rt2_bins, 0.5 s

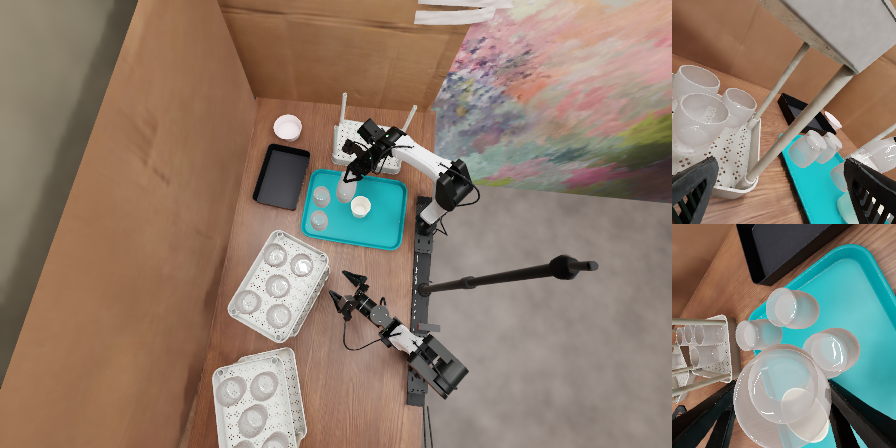R 316 -370 191, 55 34 -76, -36 -72 -59, 59. L 313 16 166, 82 -56 -10, -41 -71 57, 90. Camera 314 125 1310, 3 -27 -96, -99 -11 0

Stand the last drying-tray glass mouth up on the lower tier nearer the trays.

0 128 169 139 158 126 124 140 112 125 143 102 131 124 0
